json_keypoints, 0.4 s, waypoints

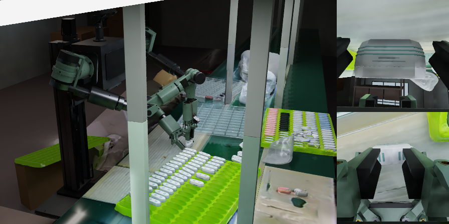R 438 18 67, 0 0 -100, -27 -96 0, 22. L 430 22 10, 77 -21 -60, 27 96 0, 74. Camera 938 -1677 846, -32 88 -34, 94 34 0
{"right": {"points": [437.9, 17.9, 187.4, 443.6, 38.5, 67.4, 432.3, -2.3, 67.3]}, "left": {"points": [337.4, 47.1, 82.4, 442.5, 67.0, 10.6, 417.5, -23.2, 10.1]}}

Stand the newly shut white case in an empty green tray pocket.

{"right": {"points": [437.3, 17.3, 194.3, 445.2, 45.8, 74.3, 429.6, -10.9, 74.2]}, "left": {"points": [308.5, 75.6, 127.8, 401.0, 102.2, 41.7, 383.8, 8.5, 47.1]}}
